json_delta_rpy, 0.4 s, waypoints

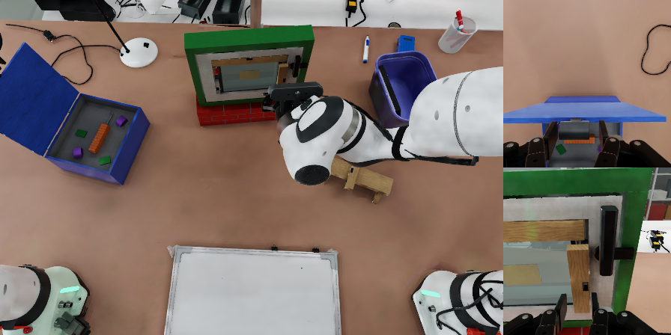R 535 -83 205, 91 10 -40, 10 -99 0, 32. L 486 614 328, 0 0 -100, 97 -24 0, 50. Camera 0 2 927, 38 0 -93, 1 -100 1

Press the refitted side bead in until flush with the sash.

{"right": {"position": {"x": 0.2, "y": 0.2, "z": -0.2}, "grip": 0.00}, "left": {"position": {"x": -1.3, "y": -0.3, "z": -1.6}, "rotation": {"roll": 0.0, "pitch": 0.2, "yaw": 0.0}}}
